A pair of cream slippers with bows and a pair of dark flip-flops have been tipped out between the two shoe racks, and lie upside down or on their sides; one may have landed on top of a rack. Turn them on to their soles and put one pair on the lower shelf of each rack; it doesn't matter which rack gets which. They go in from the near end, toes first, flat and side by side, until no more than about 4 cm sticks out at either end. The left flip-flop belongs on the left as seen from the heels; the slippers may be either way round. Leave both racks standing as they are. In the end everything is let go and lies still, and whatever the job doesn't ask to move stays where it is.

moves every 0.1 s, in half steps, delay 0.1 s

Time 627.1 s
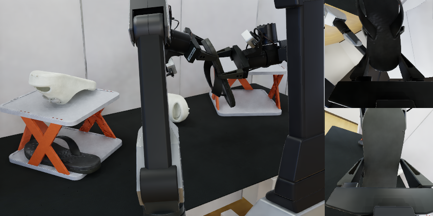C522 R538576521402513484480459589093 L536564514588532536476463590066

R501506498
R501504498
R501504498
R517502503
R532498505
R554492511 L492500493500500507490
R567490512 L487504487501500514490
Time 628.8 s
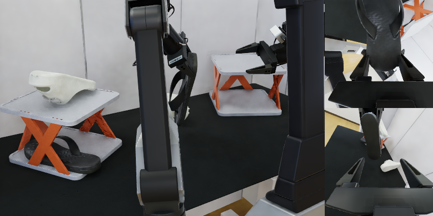C522 R560574524402513484480460589094 L520573499555575538504453588066

L468514460504502537490
L469512458503502539490
L468510460504502537490
L469512463504504537490
L474516466504502537490
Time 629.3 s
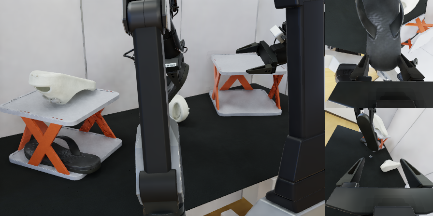C522 R560574524402513484480459589094 L511578490527588538521456587066

L481520465503502539490
L498530468501502538490
L507538472499500537490
L522548476496500537490
L527556479494502538490
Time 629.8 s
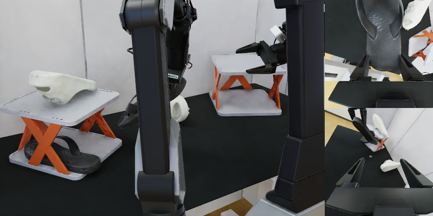C522 R560574524402513484480459589094 L507584483495592539533464587066

L533560480494502538490
L531564479493502540490
L531564479491502539490
L531566479493500540490
L529568478491502543490
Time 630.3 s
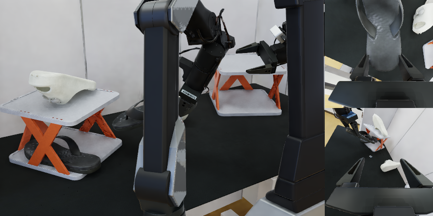C522 R560574524402513484480459589094 L512596479465586537539477589066

L527568474488502544490
L523568477489502542490
L519566483492502542490
L500568493494502538490
L483568501494502534490
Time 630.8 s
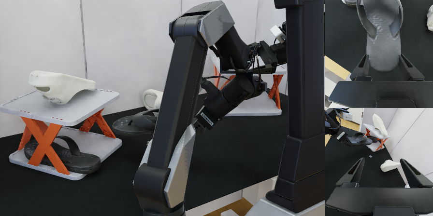C522 R560574524402513484480459589094 L517610475439572533542494591066

L483546501497502521490
L476536505498500515490
L472530509502500513490
L469530509501500510490
L474526505499500509490
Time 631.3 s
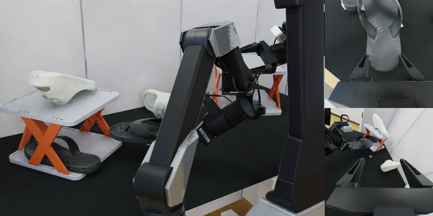C522 R560574524402513484480459589094 L513619477430563534543499590066

L479518504501500510490
L482514503500500507490
L485512502499500506490
L484512504500500507490
L484512504500500507490
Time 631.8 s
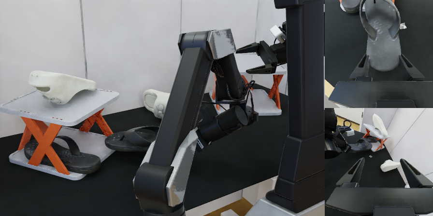C522 R560574524402513484480459589094 L509623478428560534543500590066

L485512502500500507490
L486510501499500506490
L491506499
L494502499
L497500498
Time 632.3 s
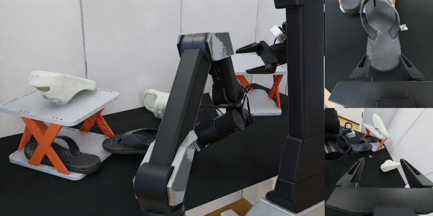C522 R560574524402513484480459589094 L507625479426558534542500591066

hold
hold
hold
hold
hold
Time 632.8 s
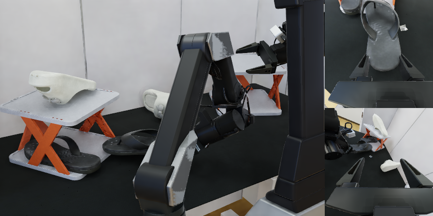C522 R560574524402513484480459589094 L507625479426557535542500591066

L480494507501502503490
L462488517500502504490
L441484525504500505490
L432484532507500504490
L439486524508498502490
L439494524508496502490
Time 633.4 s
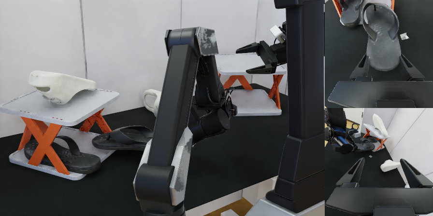C522 R560574524402513484480459589094 L496624484424554536546505589066

L436504529507498504490
L434508528507496504490
L433514527507496504490
L433518530507498504490
L434520528507498504490
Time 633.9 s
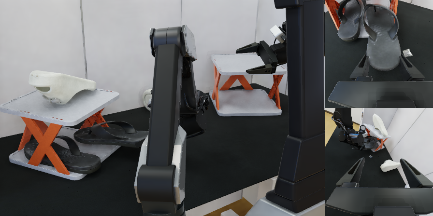C522 R560574524402513484480459589094 L481624491422549539546503589066

L433524527505498503490
L436524529505498503490
L441520525505496503490
L465514516
L474512517503500502490
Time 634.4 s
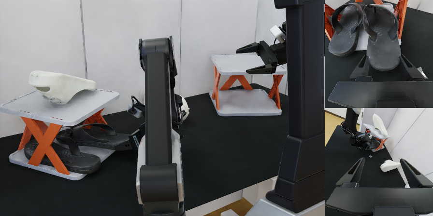C522 R560574524402513484480459589094 L466630497419545538544504589066

L473510521
L474512520
L476510513
L483508513
L488508512503502499490
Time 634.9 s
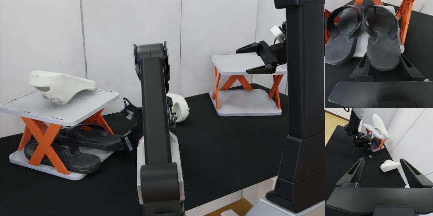C522 R560574524402513484480459589094 L460631500418543539544504590066

L489508510
L489510510
L489510510
L489512510
L495508509
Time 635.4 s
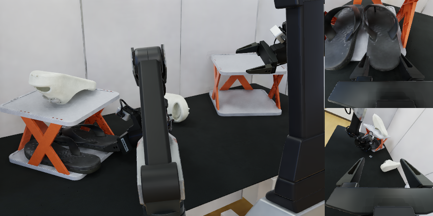C522 R560574524402513484480459589094 L458633501418542539544503590066

L499506506
L501504505
L501502505
L501502505
L501500505
L500500504
hold
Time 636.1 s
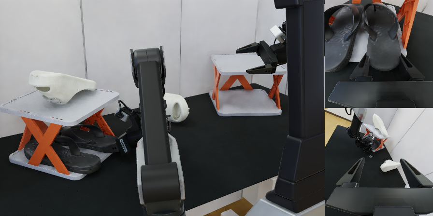C522 R560574524402513484480459589094 L457634502419543539545503589066

hold
hold
L502500501502500501529
L502500501502500501529
L500500500500498500524
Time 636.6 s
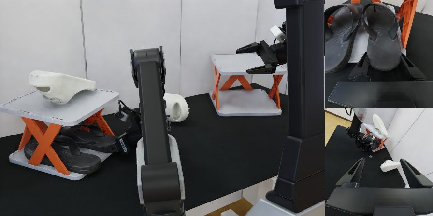C522 R560574524402513484480459589094 L457634502419543540545502589079

L499500497500498500506
hold
hold
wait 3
L513492494
L525482489
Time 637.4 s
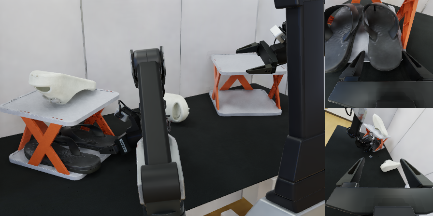C522 R560574524402513484480459589094 L457634502418542539544502590093

L548470482
L560458478498504499500
L571454491498510496500
L571454505499514495500
L553462508499512495500
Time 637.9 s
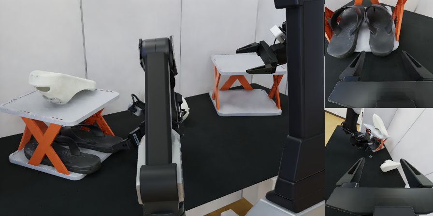C522 R560574524402513484480459589094 L469627498420544541547503588093

L552466522498514492500
L557470534497518489500
L563468540500520488500
L562468541498520487500
L563470542497522486500
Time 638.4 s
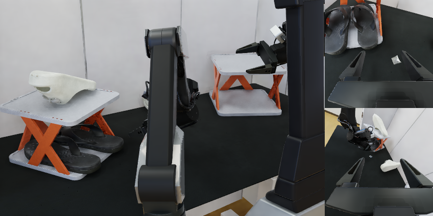C522 R560574524402513484480459589094 L482621504429551549558502581093

L564468545498522487500
L564470545498522487500
L564472545497522486500
L562472544497522486500
L563470542497522486500
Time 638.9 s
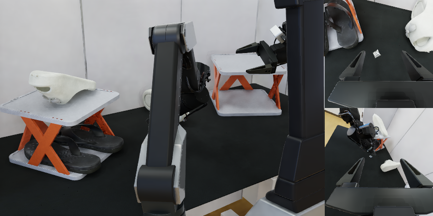C522 R560574524402513484480459589094 L497615514446560558571497570093

L563470542497522486500
L565472543496522488500
L564476545496522488500
L562484544496522488500
L554490539497518489500
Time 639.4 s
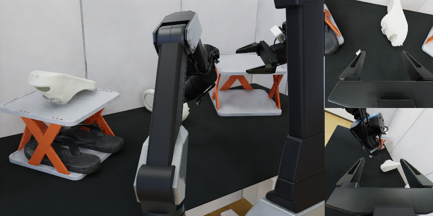C522 R560574524402513484480459589094 L512608525464567565582490556093

L532498521497510493500
L523508521498508496500
L521516524496510495500
L521518527496510495500
L517518519497508498500
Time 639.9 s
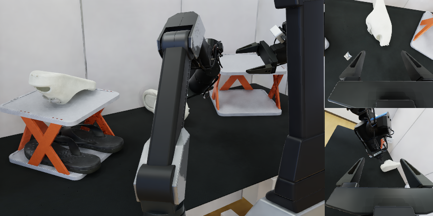C522 R560574524402513484480459589094 L519607532475570567586485548093

L507512511
L502514508
L499514509
L499518509
L499518509
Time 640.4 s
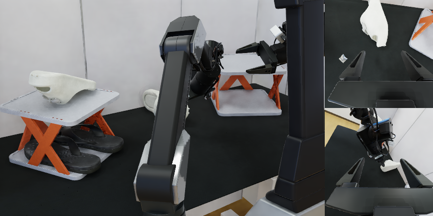C522 R560574524402513484480459589094 L521609534476570567587485546093

L499518509
L498516508
L500510504
L499504502
hold
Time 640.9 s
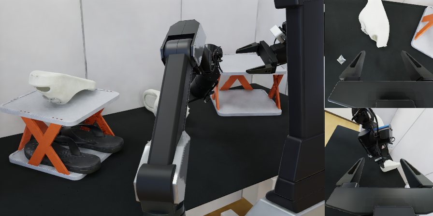C522 R560574524402513484480459589094 L521612536476571566588486546093

hold
L497510510499502497478
L493518519499500497478
L487532530498498499487
L489540531
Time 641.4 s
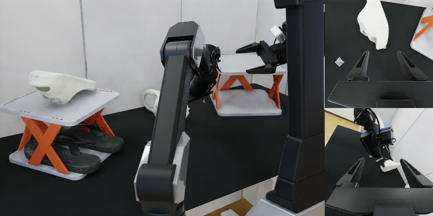C522 R560574524402513484480459589094 L520613539478571567587484546073

L493536519
L494534515
L495528516
L494524515
L494522510
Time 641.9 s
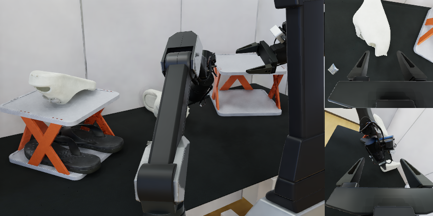C522 R560574524402513484480459589094 L518619544477571567587484546072

L496518507
L498516508
L498514508
L498516508
L496516507
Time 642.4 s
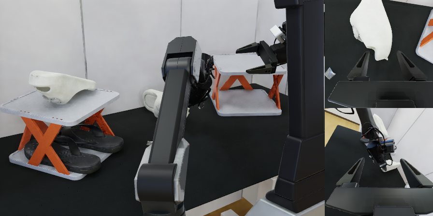C522 R560574524402513484480459589094 L518622547477571567587484546072

L496512502
L498508499
L501504498
L501504498
L501504498
L501504498
hold
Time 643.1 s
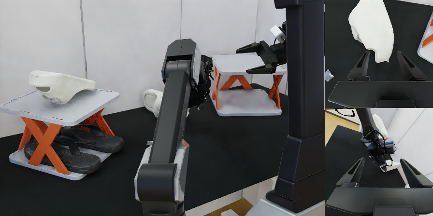C522 R560574524402513484480459589094 L517624547477571566587485546072

hold
hold
hold
R503500499497500498500 L500500500501500498460
R504502500494500494500 L500500500501500498460
R506500501492502493500 L498498499500500500460
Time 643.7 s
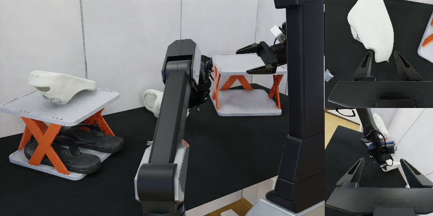C522 R560574524402514484479461590094 L517624547478572566587484546048

R506498501491502492500 L498498499500500500461
R509500501488502488500 L498500499500500500470
R509500501488502486500 L500500500500500500471
R511498502486502485500 L500484500500500500471
R510498503486504485500 L500466500502500501471
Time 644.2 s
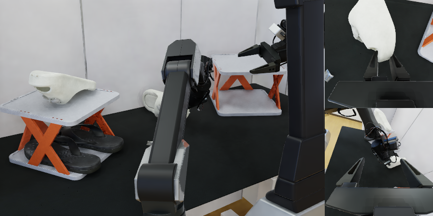C522 R562575523404522482477473593094 L517624547478572566587485546029

R511498504484504484500 L500446496502506504490
R511498502484502484500 L500426496508510507490
R510500503485504482500 L499426490513518510490
R510500503485504482500 L503436483516524512490
R511498502484502484500 L503450476518528513490
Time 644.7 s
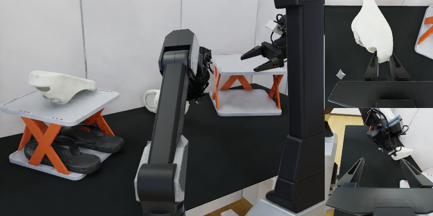C522 R565576523408534481476490597094 L516615545480569570593490537028

R512500503484502484500 L502454473521532515490
R512502503484504484500 L500456472520532517490
R512504503484504484500 L497458470519530516490
R511504502484504484500 L495458474520530517490
R510504503483502481500 L492458474521530515490
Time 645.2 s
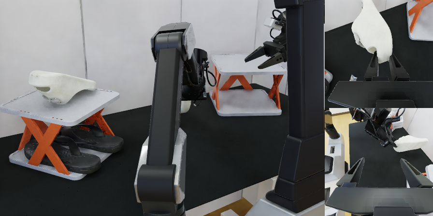C522 R568576523413543477478507597094 L518610537493558581600503506028

R511502502483502481500 L495460474521530515490
R510502503482504483500 L493462473520528517490
R511504502482504483500 L495462474519530516490
R512504503482502483500 L495462474519530516490
R512504503482502483500 L495464474520528517490
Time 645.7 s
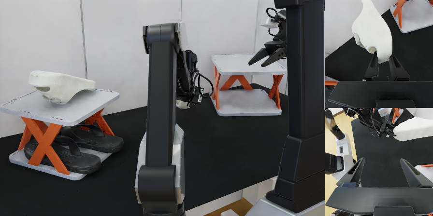C522 R571576523420552472482524596094 L518605530511547588596518478028

R511504504484504484500 L495464474520530517490
R511504502484504484500 L495474474520532517490
R511504502483502481500 L492480474520530517490
R511504502482502480500 L492488474519528516490
R511504502482504483500 L495492474519530516490
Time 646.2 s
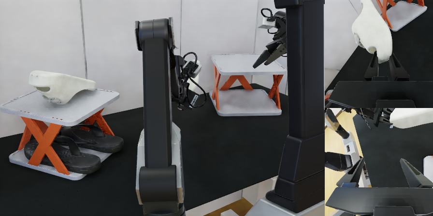C522 R574577523427560466489539592094 L518601523530537588582537456028

R511504502482504483500 L495496474518530517490
R512504503482502483500 L495498474518530517490
R511506502482502483500 L495498474518530517490
R509508501482504483500 L495498474519530518490
R501512494486504485500 L495500474518530517490
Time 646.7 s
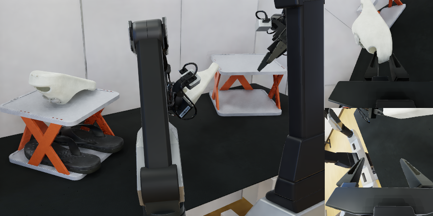C522 R577578523436564458497552585094 L518603515550532580559555441028

R496516491487502487500 L496500475518530517490
R489522484489500491500 L495504474516530516490
R484526484491500492500 L495504474514528515490
R489518487496498495500 L495500485508516510490
R491516488 L497496489508514507490
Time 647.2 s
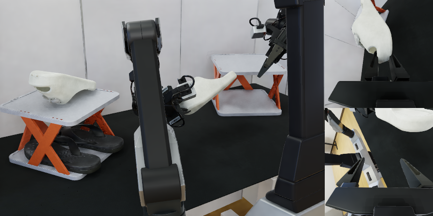C522 R575581521440566454504559580094 L518605508565531569533570437027

R491516488 L500494488511516509490
R489514487498500496500 L498492492511514509490
R493510489 L499492495509512505490
R493508489 L499490497507510504490
R493510489 L498492496507508504490
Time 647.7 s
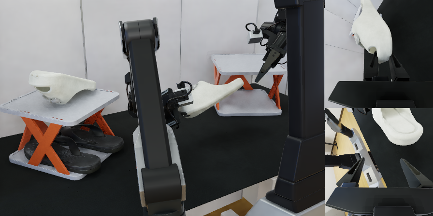C522 R573585519441566454505560580094 L518606504571532562521575437027

R490512489 L499490497509508505490
R493510491 L499490497507506504490
R497504493 L499490502
R500502496 L500488504
L500490504
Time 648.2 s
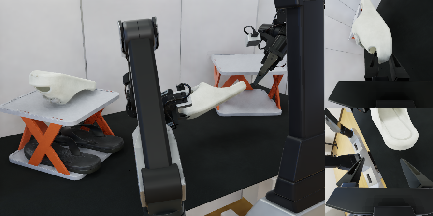C522 R571586517441566454505560580094 L518606503573533560516577438027

L501490503
L501490503
L501492503
L501494503
L501496503
hold
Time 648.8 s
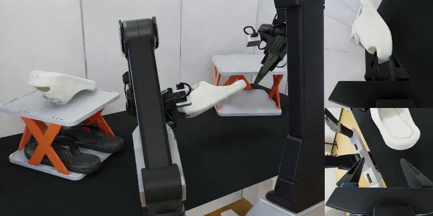C522 R571586517441566453505560580094 L518605503573532560516577439027

hold
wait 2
L500500500500508500490
L501498498500514500490
L497500501497522501490
L498502499496528502490
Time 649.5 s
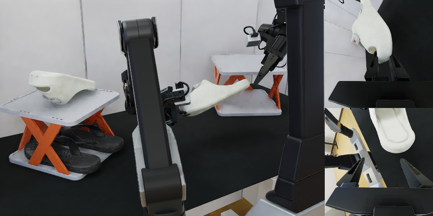C522 R571586517442566453505560580094 L519604503578532554511579439027

L496502502496528502490
L498502503496528502490
L499502502496524500490
L499504502494518499490
L497508501494508499490
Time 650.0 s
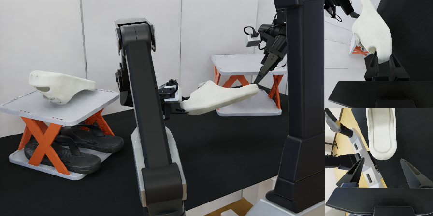C522 R571586517442566453505560580094 L519603503588533535494580440027

L498508499494502499490
L499506497
L499504497
L499504497
L500506496
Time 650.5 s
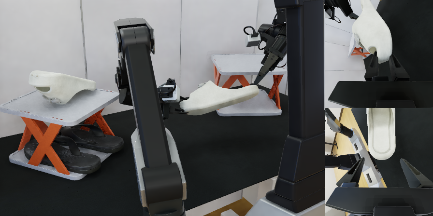C522 R571586517442566453505560580094 L519603503589534532492579439027

L501504498
L501504498
hold
hold
hold
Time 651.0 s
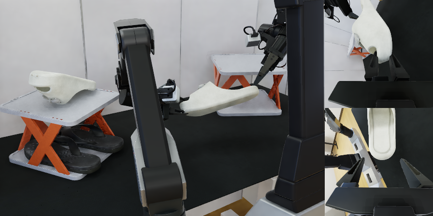C522 R571586517442566453505560580094 L519604503589534532492578438027

hold
R491508495502498501500
R486516489
R476526481503498502500
R476530478
R482522483503496502500
R486518485
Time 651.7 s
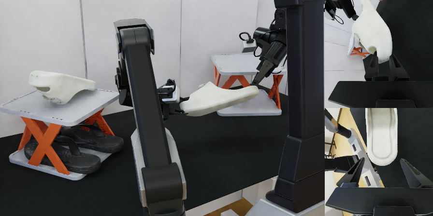C522 R567591514441567454504559581094 L519604503589534532492578438027

R484516488
R487516487
R489514491
R492510493
R492510493
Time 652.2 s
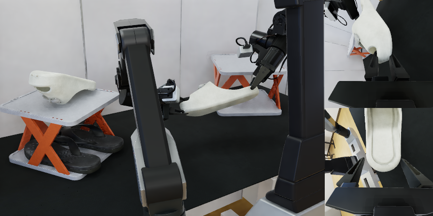C522 R564595511441567455503558581094 L519604503589534532492578438027

R491512495
R491512492
R492512493
R496508495
R498504499
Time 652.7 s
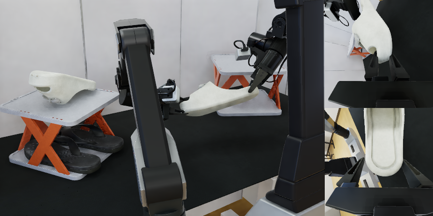C522 R562596510441567455503558582094 L519604503589534532492578438027

hold
hold
hold
R499502502500500500460
R500502500500500500460
R498500499499500502460
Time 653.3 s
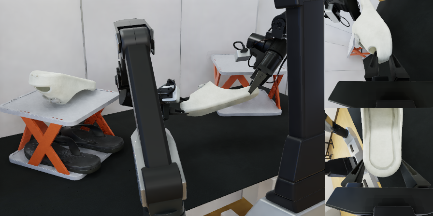C522 R562597510442568455504557582082 L519604503589533531493578438027

R498498499499500502460
R498498499499500502460
R498498499499500502460
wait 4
L500500500500500500540
L500500500500500500540
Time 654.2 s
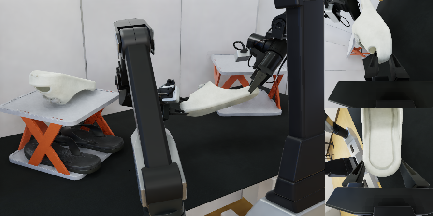C522 R562597510441567455504558582080 L519604503589533532493578438030

L500500500500500500538
R502502504 L500500500500500500518
R502502504 L500500500500500500505
hold
hold
